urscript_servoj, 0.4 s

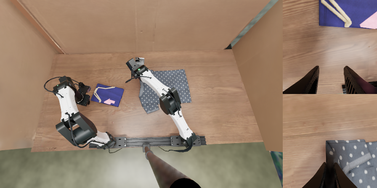R joints 36 144 130 -51 23 37, 516 44 93, 59 -8 -81, -10 -99 3, 12. L joints 31 99 80 -72 -1 44, 259 416 135, -1 0 -100, -21 -98 1, 39. Camera 29 39 930, 33 0 -94, -2 -100 -1
servoj([0.6356, 2.5108, 2.2667, -0.8964, 0.3982, 0.6481]) # right
rq_move(222) # right
servoj([0.5457, 1.7227, 1.3908, -1.2602, -0.0233, 0.7678]) # left
rq_move(147) # left

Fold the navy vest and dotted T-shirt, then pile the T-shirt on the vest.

servoj([0.6806, 2.5745, 2.2024, -0.7403, 0.4909, 0.7266]) # right
rq_move(255) # right
rq_move(145) # left
